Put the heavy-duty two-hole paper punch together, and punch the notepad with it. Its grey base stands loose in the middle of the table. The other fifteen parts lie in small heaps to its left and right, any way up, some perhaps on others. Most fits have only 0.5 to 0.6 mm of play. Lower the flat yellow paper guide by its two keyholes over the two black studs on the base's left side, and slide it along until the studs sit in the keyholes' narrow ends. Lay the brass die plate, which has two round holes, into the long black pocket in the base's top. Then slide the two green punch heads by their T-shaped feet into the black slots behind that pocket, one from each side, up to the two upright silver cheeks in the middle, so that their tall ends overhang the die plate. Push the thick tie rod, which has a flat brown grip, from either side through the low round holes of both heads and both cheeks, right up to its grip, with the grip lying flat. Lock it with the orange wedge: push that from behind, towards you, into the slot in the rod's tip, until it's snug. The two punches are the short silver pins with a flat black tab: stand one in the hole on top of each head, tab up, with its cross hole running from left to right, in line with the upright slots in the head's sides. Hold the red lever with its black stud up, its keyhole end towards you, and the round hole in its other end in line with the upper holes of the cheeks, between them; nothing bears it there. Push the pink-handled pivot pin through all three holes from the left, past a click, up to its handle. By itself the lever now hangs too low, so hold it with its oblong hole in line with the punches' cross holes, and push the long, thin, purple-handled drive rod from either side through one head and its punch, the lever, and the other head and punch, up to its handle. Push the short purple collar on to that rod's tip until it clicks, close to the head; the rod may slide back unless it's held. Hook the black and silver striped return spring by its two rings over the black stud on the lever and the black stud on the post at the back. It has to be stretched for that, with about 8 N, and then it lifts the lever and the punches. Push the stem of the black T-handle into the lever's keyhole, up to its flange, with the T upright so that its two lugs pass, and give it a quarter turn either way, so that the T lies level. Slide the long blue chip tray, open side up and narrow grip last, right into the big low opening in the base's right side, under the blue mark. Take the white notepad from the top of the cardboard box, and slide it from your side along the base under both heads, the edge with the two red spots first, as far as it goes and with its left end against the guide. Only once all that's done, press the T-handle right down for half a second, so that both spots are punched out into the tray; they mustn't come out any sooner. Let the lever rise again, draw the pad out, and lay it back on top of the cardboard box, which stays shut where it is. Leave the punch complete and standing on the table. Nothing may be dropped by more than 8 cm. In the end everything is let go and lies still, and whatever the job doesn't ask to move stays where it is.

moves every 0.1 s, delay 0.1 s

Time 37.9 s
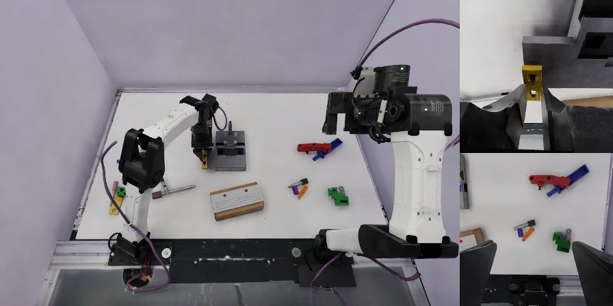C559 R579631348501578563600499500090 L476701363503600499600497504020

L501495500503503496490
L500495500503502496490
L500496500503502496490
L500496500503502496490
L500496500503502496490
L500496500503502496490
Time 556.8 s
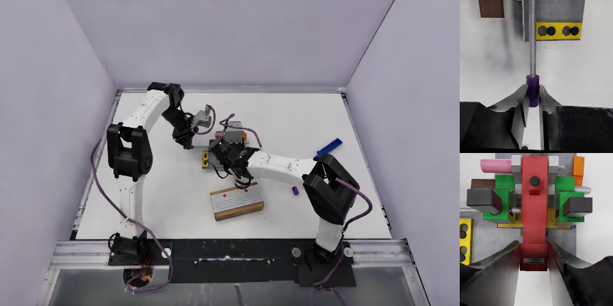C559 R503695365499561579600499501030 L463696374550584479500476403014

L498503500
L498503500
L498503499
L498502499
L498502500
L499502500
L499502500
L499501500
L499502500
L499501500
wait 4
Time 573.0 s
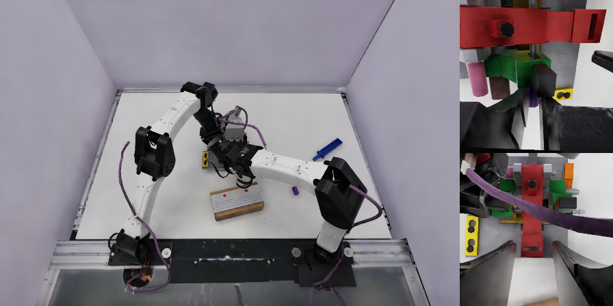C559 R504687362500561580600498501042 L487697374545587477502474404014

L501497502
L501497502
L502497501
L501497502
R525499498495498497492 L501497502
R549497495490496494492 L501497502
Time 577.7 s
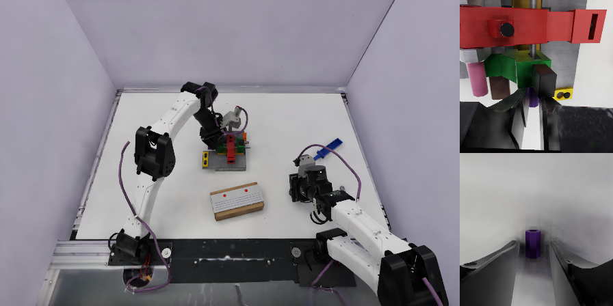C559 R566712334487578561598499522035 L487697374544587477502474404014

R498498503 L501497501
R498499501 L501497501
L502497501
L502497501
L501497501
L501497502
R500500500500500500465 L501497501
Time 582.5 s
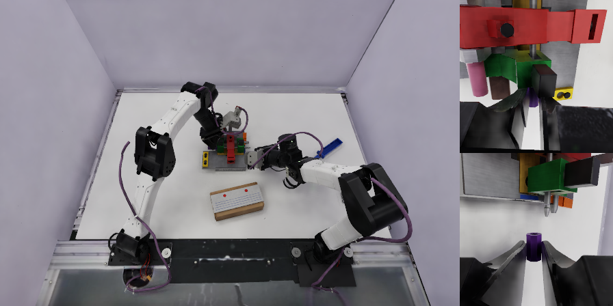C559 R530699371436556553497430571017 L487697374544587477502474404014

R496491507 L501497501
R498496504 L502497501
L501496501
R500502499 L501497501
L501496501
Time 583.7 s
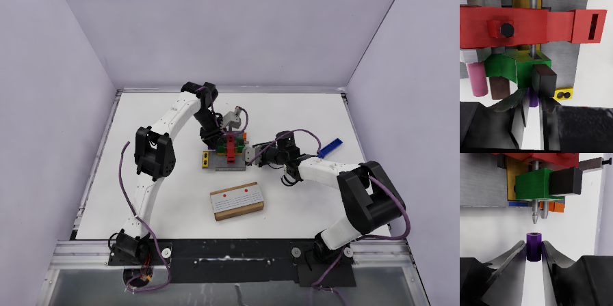C559 R528698373436555554499429571017 L487697374544587477502474404014

R497499500 L501496501
R496498500 L502496501
R496498500 L502496501
R496498500 L502496501
R496498500 L501497501
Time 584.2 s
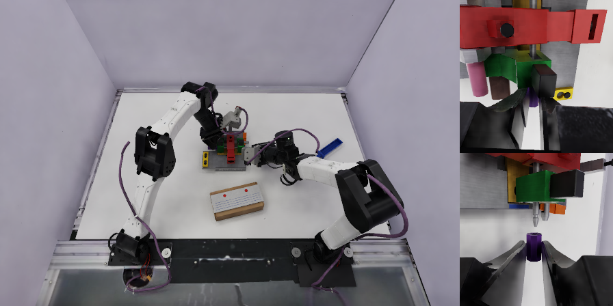C559 R527698373436555553499430571017 L487697374544587477502474404014

R497499500 L501496501
R497499500 L501497501
R498499501 L501496501
R499498501 L501497501
R499498501 L502496501
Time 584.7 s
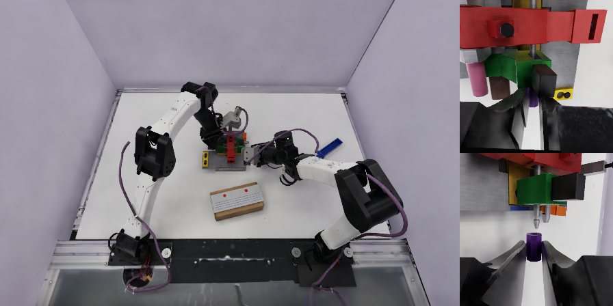C559 R527698373436555553499430571017 L487697374544587477502474404014

R499498500 L501496501
L501496501
L501496501
L501497501
L502497501
L501496501
R499500499 L501496501
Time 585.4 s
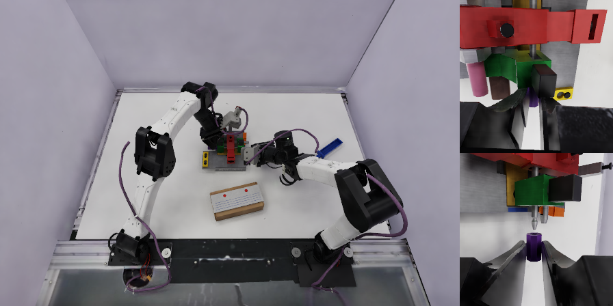C559 R526698373435554553499430571017 L487697374544587477502474404014

L502496501
L502496501
R499500499 L502496501
R499499500 L501497501
R498499500 L501496501
L501496501
L501497501
R499499501 L501496501
L501496501
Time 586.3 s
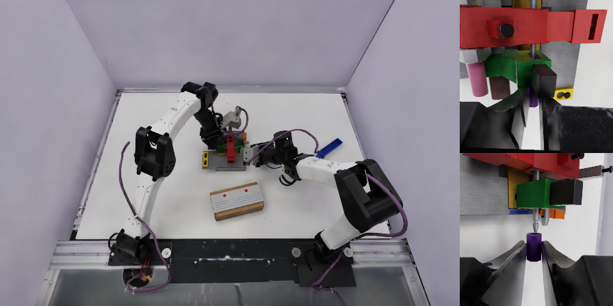C559 R525698373435554553499430571017 L487697374544587477502474403014

L502496501
R499500501 L502496501
L501496501
R500501500 L501496501
R499501500 L501496501
L501496501
L501496501
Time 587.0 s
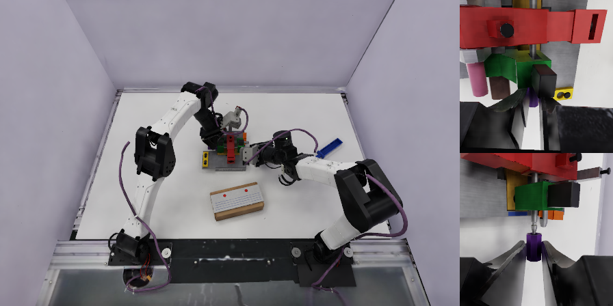C559 R525698373435554553499429571017 L487697374544587477502474403014

R497501500 L502496501
R495501500 L501496501
R493501500 L501496501
R492500500 L502496501
R494499499 L502496501
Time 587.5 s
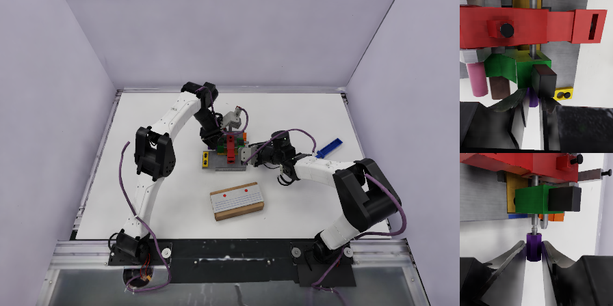C559 R524698373436555553499430571017 L487697374544587477502474403014

R496499499 L502496501
R497499499 L501496501
R497499499 L501496501
R497499499 L501496501
R497499499 L501496501
R497499499 L501496501
R497499499 L502496501
R497499499 L501496501
R497499499 L501496501
R498499499 L501496501
R498499499 L502496501
R498499499 L501496501
R498499499 L502496501
R498499499 L501496501
R498499499 L502496501
R498499499 L502496501
L501496501
R496499499 L501496501
R493499499 L501496501
R490499499 L501496501
R488499499 L502496501
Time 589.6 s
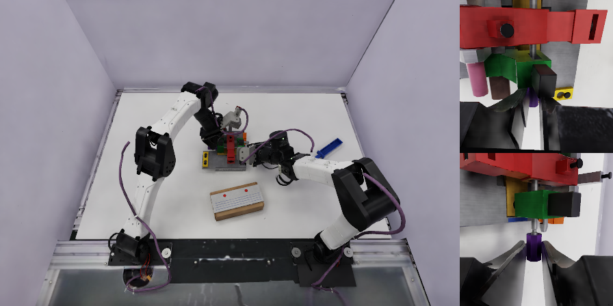C559 R523698373436555554499430571017 L487697374544587477502474403014

R490499499 L502496501
R491499499 L502496501
R491499499 L501496501
R489499499 L501496501
R491499499 L502496501
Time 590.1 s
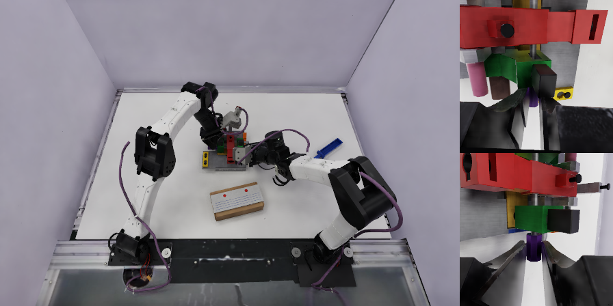C559 R519698373436555554499429571017 L487697374544587477502474403014

R494499499 L501496501
R497499499 L502496501
R497499499 L502496501
R497499499 L502496501
R497499499 L502496501
R497499499 L502496501
R497499499 L502496501
R506501503500502499516 L502500501501500499516
R515503506499505498516 L502504502501500500516
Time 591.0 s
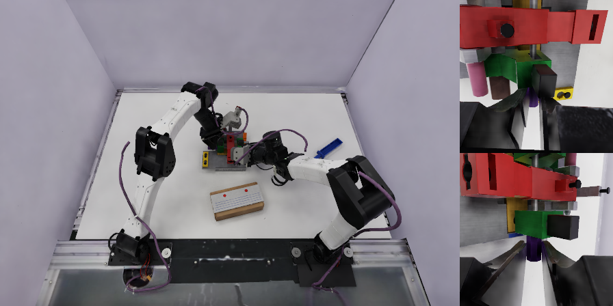C559 R518698373436555554500429571017 L487697374544587477502474403014

R515503506499505498515 L502504502501500500515
R519505508499506497500 L502503496
R519503501499506497500 L494498496
R517500495499505497500 L488494497498502499500
R516498491499504497500 L484491497498502499500
R517496489499504496500 L480488498498502499500
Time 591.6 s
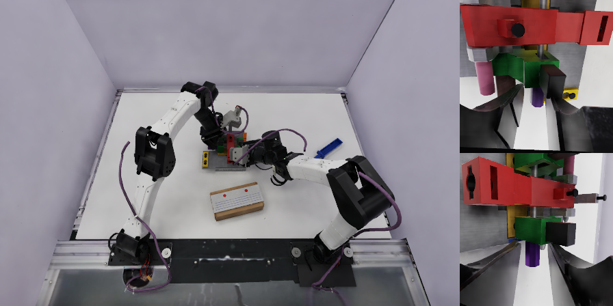C559 R516697372434554553499429571031 L487697376543588480503476403029

R517497487499504496500 L478487498497502499500
R515495486499503497500 L476482497497502499500
R516496485498503497500 L472481496496501500500
R516500487497504497500 L470488491493500502500
R516504490497504496500 L472496487491500504500
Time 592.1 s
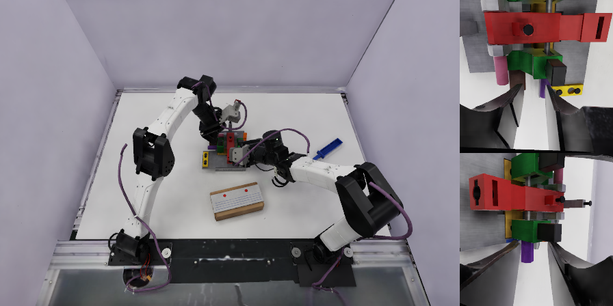C559 R515691370432552553499428569031 L487691380547587485500483401029

R517508493497504496500 L476502484490500504500
R517511495497504496500 L478504484491501504500
R517511495498504496500 L479504486491501504500
R517511495498504496500 L479504486491501504500
R516510496498504496500 L480504487491500504500
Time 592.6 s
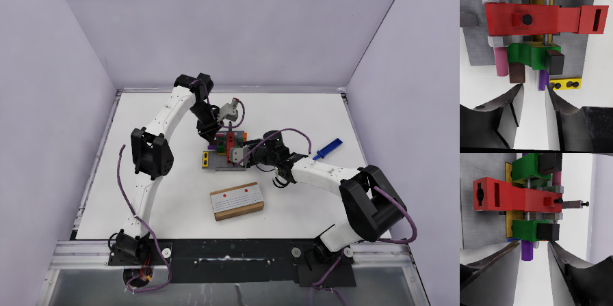C559 R515690368432552552499428570031 L485690379547587484500482402029

R514507499498504496500 L484504489492500503500
R512504503499504497500 L490504490494500502500
R509503504500503497500 L496504492496500502500
R506502503500502498500 L501504495
R505501503 L501504496
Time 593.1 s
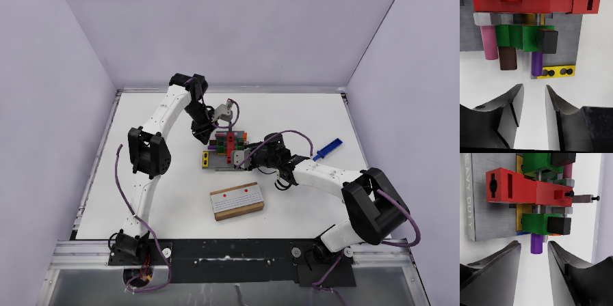C559 R517692366434555552498430572031 L480690377545587480501477403029

R503500503 L501504497
R501499502 L501504498
L501503499
hold
hold
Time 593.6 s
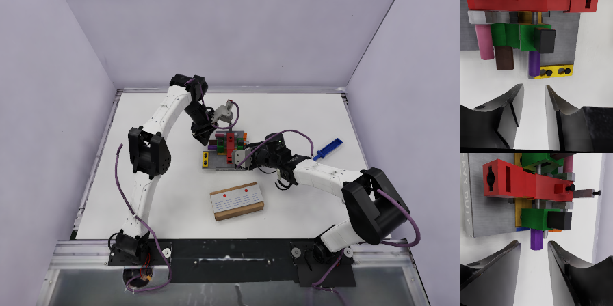C559 R519692367436555553498430572031 L480691376544587478501475403029

hold
R525506495493511500500 L499488512509490491500
R551513490486521500500 L498476522517480482500
R573514480480531501500 L488463521522472476500
R582512473477536504500 L481437529531467471500
R579510466477537507500 L476424531536467468500
R577512462477537508500 L475428526534469468500
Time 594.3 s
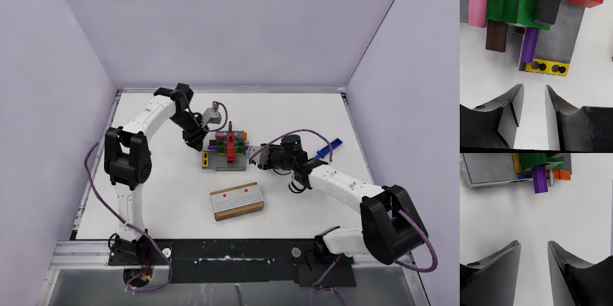C559 R539693363450562561520440577031 L472691372558582496523479405029

R571514457476536511500 L473437518532473469500
R565515454475534514500 L471441514530475469500
R563515453476534516500 L467439508532477469500
R560514452478534518500 L464433504535479469500
R557507455481533520500 L461431496538483472500
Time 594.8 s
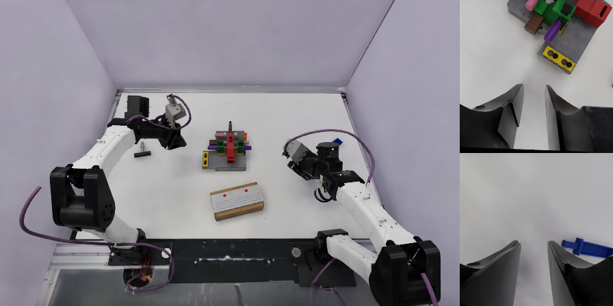C559 R570691351473568568561458567031 L457679370572556539554489416029

R554499459485532521500 L460431490540486475500
R553498461488531522500 L460446491533488482500
R551496463490530521500 L461461493526489488500
R550498468492530522500 L475468500519494494500
R549501471493529522500 L487475503514498497500
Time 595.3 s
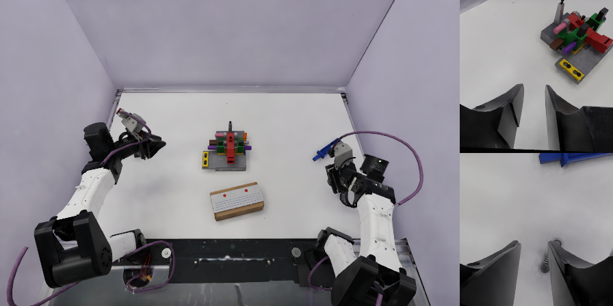C559 R598691336494574567593480530031 L441669364569523568571494430029

R540504479496524519500 L497475504512501500500
R533504485499519515500 L499478504511501501500
R511513496501509509500 L498482503509500502500
R497520504501502505500 L497483503508499502500
R491519508501498504500 L497486502507499502500
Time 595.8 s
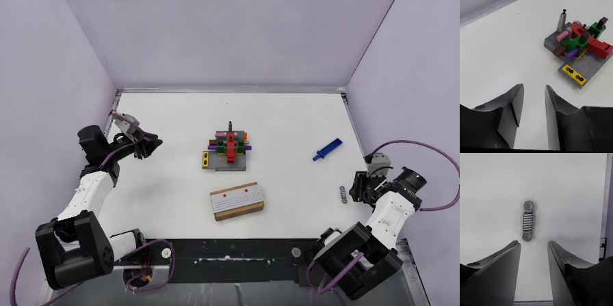C559 R614694326505577563600495498031 L440666364570517569571496429029

R491516507501499505500 L497488502506499502500
R497507507501500503500 L498492501504499501500
R498504506501500503500 L499496501
R497505505501500504500
R496505504500500504500
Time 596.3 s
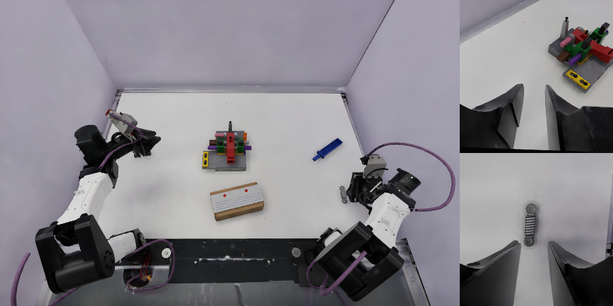C559 R613697327504577564600496499031 L439663365569514571571502430029

R495505503500500504500
R495503502
R497501502
R498500501
R499499501
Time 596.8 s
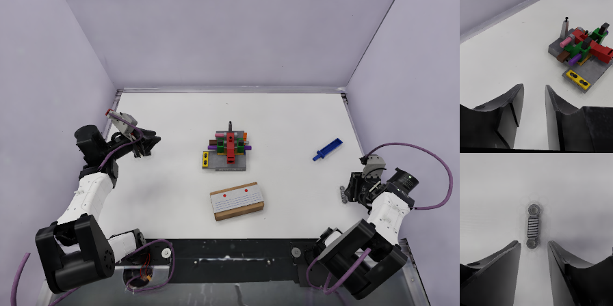C559 R612698328502577563600499499031 L439663365569514571571502430029

hold
hold
hold
hold
R500509503500503500500
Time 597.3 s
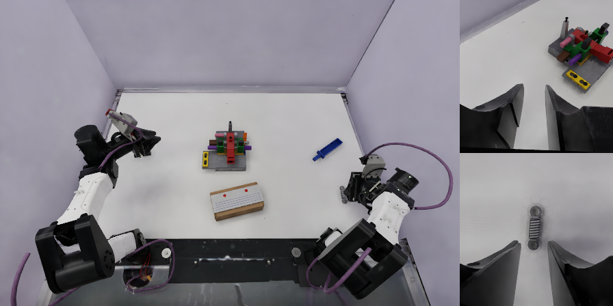C559 R612698328501577564600500499031 L439663365569514571571502430029

R500517506500506500500
R500520507500507500500
R504519506499506499500
R510514506500506497500
R511512505500505496500
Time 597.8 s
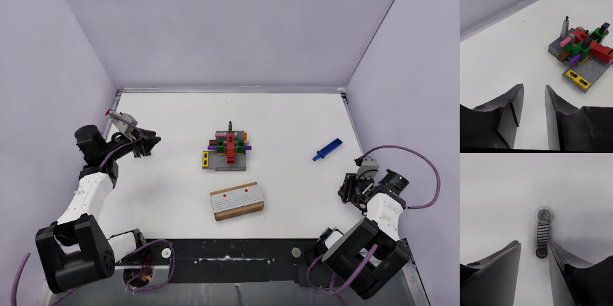C559 R609704330500577564600503497031 L439663365569514571571501430029

R509509503500504496500
R508507502500503496500
R508507502500503496500
R507509502499502496500
R506511501498502497500
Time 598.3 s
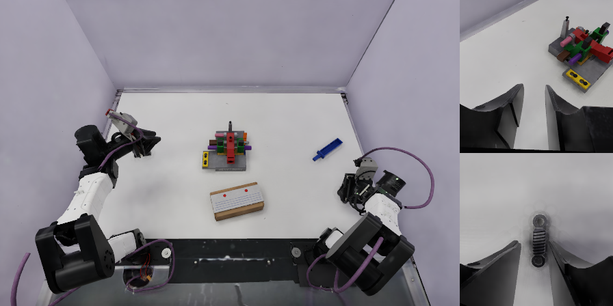C559 R610707331501576565600502495031 L439663365569514571572501430029

R507510502498502497500
R507507501499503497500
R507504500499503496500
R506501499499503496500
R506500499499502496500
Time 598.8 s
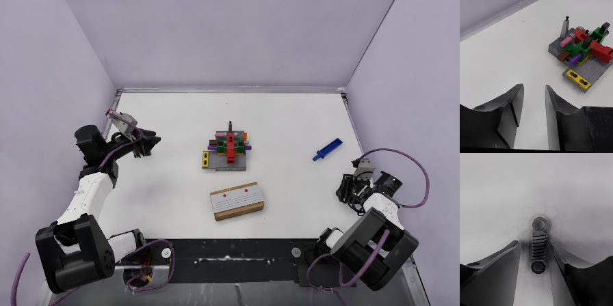C559 R610710332501576565600503495031 L439663365569514571572501430029

R506500499499502497500
R506500499499502497500
R505500499499502497500
R504500499
R502500499
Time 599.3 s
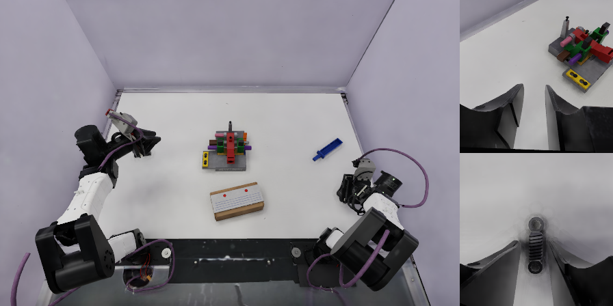C559 R611710332504577564600500494031 L439663365569514571572501430029

hold
hold
hold
hold
hold
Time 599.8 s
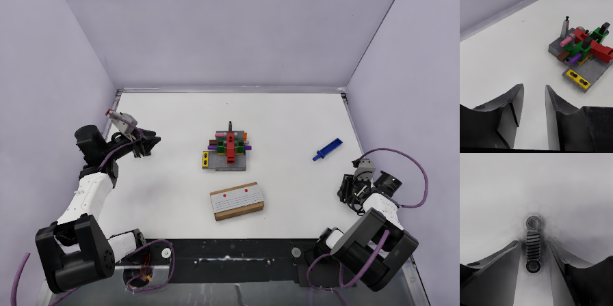C559 R612711331505577563600499493031 L439663365569514571572501430029

R499500500500500500469
R499500500500500501469
R500500500500500501479
R500500500500500500485
R500500500500500500485
